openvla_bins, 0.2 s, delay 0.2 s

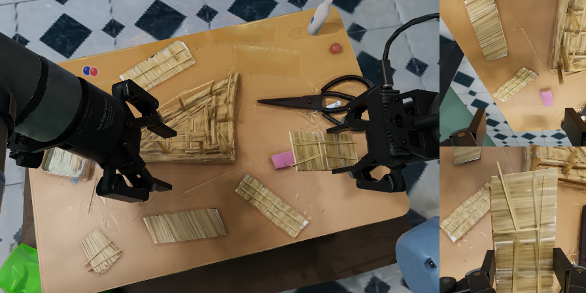R 174 6 630, -50 19 84, -9 -98 17, 55. L -70 18 566, 53 33 78, 4 -93 37, 69. Camera 722, 0 -28 -96

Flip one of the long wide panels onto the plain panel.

110 117 115 129 93 151 132 128 111 121 124 167 126 202
